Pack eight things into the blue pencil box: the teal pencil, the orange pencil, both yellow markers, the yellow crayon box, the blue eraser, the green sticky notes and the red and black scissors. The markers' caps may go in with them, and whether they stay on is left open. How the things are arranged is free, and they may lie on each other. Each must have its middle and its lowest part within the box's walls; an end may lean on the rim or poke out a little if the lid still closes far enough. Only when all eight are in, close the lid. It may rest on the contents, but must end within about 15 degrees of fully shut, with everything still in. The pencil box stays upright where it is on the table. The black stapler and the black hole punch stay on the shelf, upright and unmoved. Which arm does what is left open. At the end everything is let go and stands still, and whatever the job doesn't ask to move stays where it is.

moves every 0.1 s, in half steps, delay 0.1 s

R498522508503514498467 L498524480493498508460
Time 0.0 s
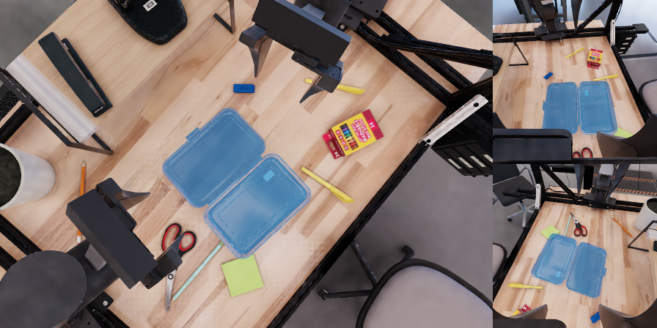C586 R518613286462566435413499550074 L477613240557566550566500425074

R497546518506528494467 L498548460484496516460
R496552521506528494481 L494550462484494516470
R496576532513536490500 L495564459481492520492
R493586536515542489500 L490582455478488526507
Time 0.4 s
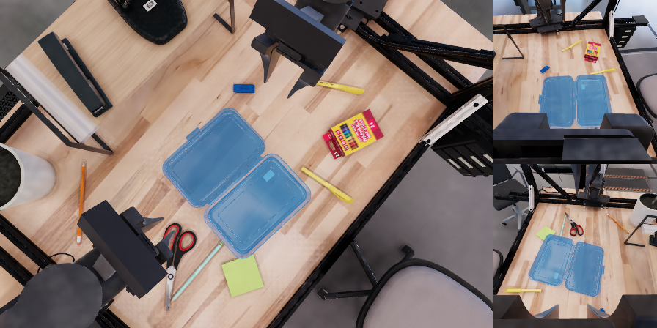C586 R517616287457566439419500558042 L478615235554570547566499425030

R496576532513536490500 L491582459478490526500
R494580533513540490500 L487590457476488527500
R494584533513542490500 L485594453475488528500
R496580532513536490500 L484586456476490527500
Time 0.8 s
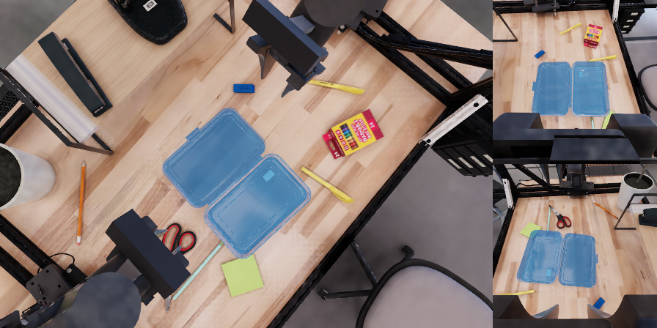C586 R517624291449570449430502572041 L478624227545579540568498427029

R495586535514540488500 L483590454475490528500
R495594535514544488500 L482592448475488528500
R498588533515538489500 L482582453478490526500
R498592536514538488500 L480586449477490529500
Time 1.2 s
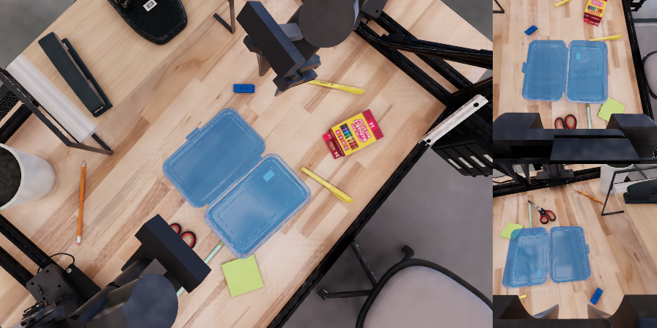C586 R516632294445574461444502583041 L478633220536588532571497429029

R497590539512542489500 L481588446476490530500
R498582536512536489500 L479580452478492526500
R499588539514540488500 L477584448475490528500
R498590540511542487500 L478586441473490529500
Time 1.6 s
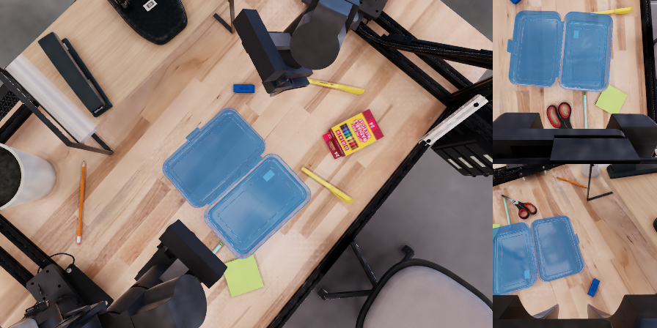C586 R515640297443577471459503591041 L477641214526593525573498432029

R499582539512536489500 L480578445475492526500
R500584541511538487500 L475580440474492527500
R496578541509538488500 L476572442474492524500
R498582545509538488500 L476574442474494527500
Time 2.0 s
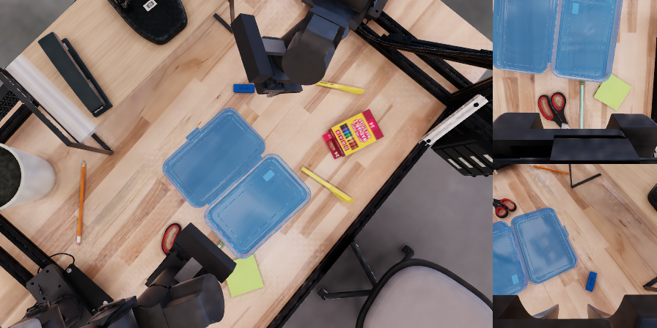C586 R515649299443580481474504597041 L477650207517597517575498434029

R500566541511528491500 L476560454480494521500
R502558536509526492500 L477552460481494520500
R501554534509524492500 L477546465482496517500
R501558538511522491500 L477548465483496519500
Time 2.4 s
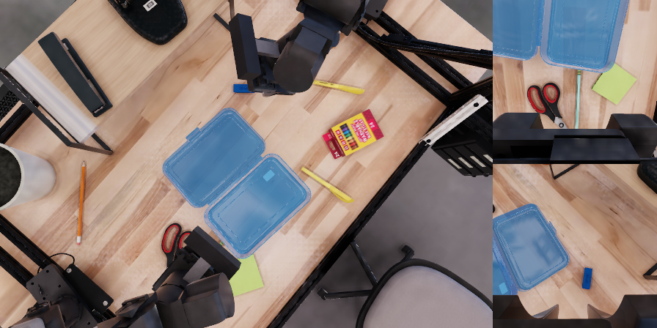C586 R514654301444582488486505599041 L477656203511599509577498436029

R503556537512520493500 L477544465485498518500
R505550536512518493500 L477542467486498515500
R504548535510516494500 L476540470487498514500
R502548536510516494500 L477540472488498516500
